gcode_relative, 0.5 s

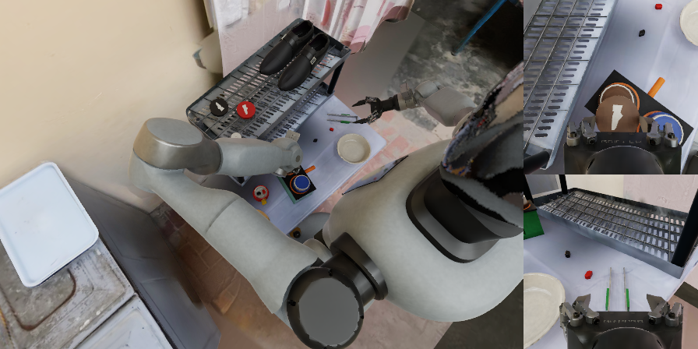R 359 -488 50, 55 60 -58, 74 -68 0, 86. L 328 -47 143, 14 -26 -96, -87 -49 0, 67. Camera 88 256 1091, 27 -21 -94, -62 -79 0

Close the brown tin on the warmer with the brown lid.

T1 G91 G1 X0.0 Y0.0 Z0.0 A0.0 B0.0 C0.0 S85.7
T2 G91 G1 X7.2 Y-13.6 Z-7.0 A-2.6 B-1.5 C0.0 S55.9
